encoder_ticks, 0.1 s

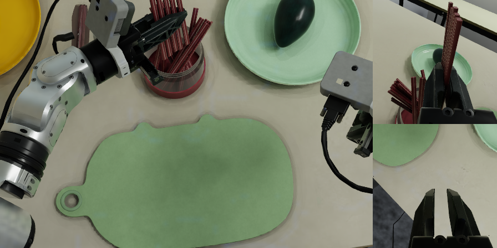R joints -91 -87 89 -4 49 46 60, 286 -208 131, 18 29 -94, 88 -48 2, 14. L joints -55 26 -38 39 -57 9 -35, 435 2 145, 58 -81 -7, -79 -58 21, 3. Camera 26 -20 833, 36 2 -93, 0 -100 -2
1014,1060,3060,2006,2606,2575,2731,14,1421,2345,1615,2495,1401,2149,1653,3

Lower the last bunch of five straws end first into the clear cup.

1014,1060,3059,2006,2606,2575,2731,13,1419,2342,1613,2499,1399,2146,1651,0
